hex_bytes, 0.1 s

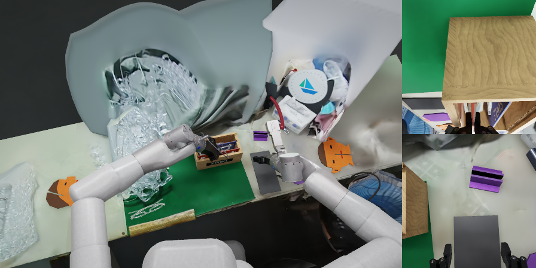R 250 1049 413, -9 87 49, 99 0 17, 67. L 63 1037 427, 54 83 12, -21 -1 98, 3. Camera 1133, -1 90 44, 100 1 0

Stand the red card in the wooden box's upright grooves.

8008008008008008000AF800800800800800800BEC
